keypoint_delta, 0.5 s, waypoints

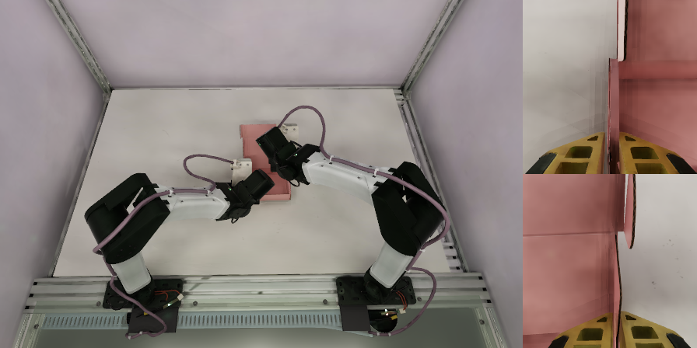R 77 747 485, 7 74 67, 100 -6 -3, 1. L -58 815 418, -2 73 69, 100 1 2, 6. Camera 852, 0 87 49, 100 0 0

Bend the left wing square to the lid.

R498506508510498500501498500 L500500500495499500504500501
